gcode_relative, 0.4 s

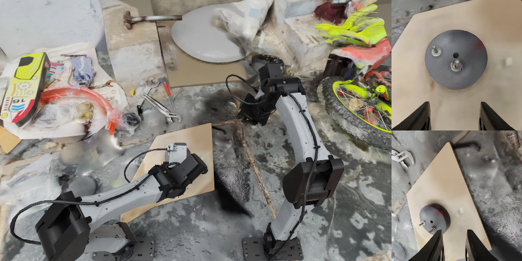R 388 -146 234, 28 37 -88, -37 -81 -46, 21. L 250 79 126, 69 4 -72, 3 -100 -3, 43. Camera -133 35 907, 57 -2 -82, 0 -100 3

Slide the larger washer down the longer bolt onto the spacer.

T1 G91 G1 X0.0 Y0.0 Z0.0 A0.0 B0.0 C0.0 S21.5
T2 G91 G1 X-5.9 Y-0.4 Z1.5 A-0.2 B0.1 C0.0 S43.7
